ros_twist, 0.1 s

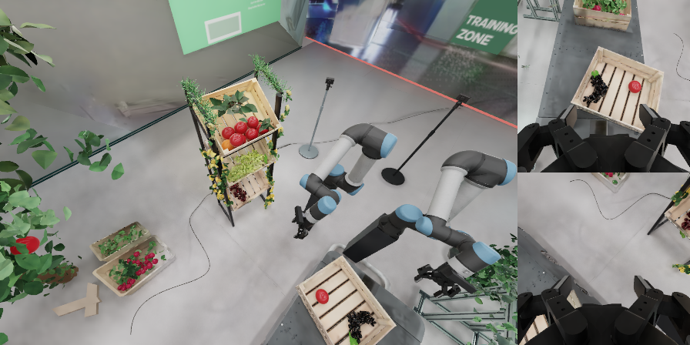R 560 -210 520, 33 -26 -91, -75 -66 -8, 85. L 390 407 541, 56 -11 -82, 3 -99 15, 85. Camera 988 -97 1559, -45 -41 -79, -67 74 0

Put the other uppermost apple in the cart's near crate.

right_twist: {linear: {x: -0.065, y: -0.213, z: 0.179}, angular: {x: -0.15, y: -0.07, z: -0.48}}
right_gripper: {position: 0.085}
left_twist: {linear: {x: 0.000, y: 0.000, z: 0.000}, angular: {x: 0.00, y: 0.00, z: 0.00}}
left_gripper: {position: 0.085}
